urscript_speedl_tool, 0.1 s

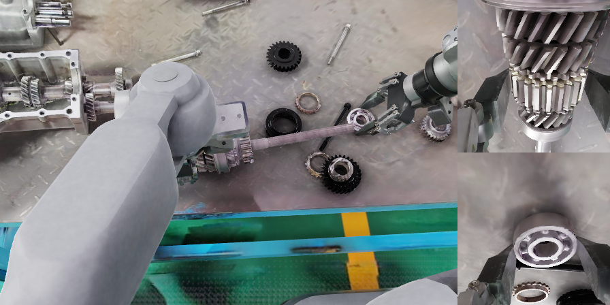R 252 695 389, -42 91 9, -20 0 -98, 52. L -76 681 305, -5 97 26, 16 26 -95, 56. Camera 710, 0 91 42, 100 0 0

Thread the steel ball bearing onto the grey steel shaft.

speedl(in_tool([-0.027, 0.019, -0.097, -0.01, -0.07, 0.09]), a=5) # right
rq_move(222) # right
speedl(in_tool([0.000, 0.000, 0.000, 0.00, 0.00, 0.00]), a=5) # left
rq_move(209) # left
